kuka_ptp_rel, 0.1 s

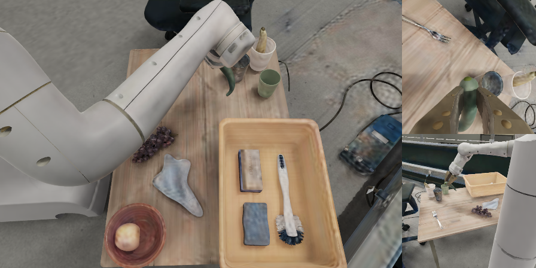R joints -8 52 64 68 -20 59 -86, 622 140 187, 4 58 -81, 78 49 39, 26. Camera 543 -423 774, 2 46 -89, 100 -6 -1

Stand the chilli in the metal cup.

PTP_REL {A1 -0.22, A2 2.33, A3 2.20, A4 -3.13, A5 2.73, A6 -0.79, A7 -2.32}
GRIP(0.0)
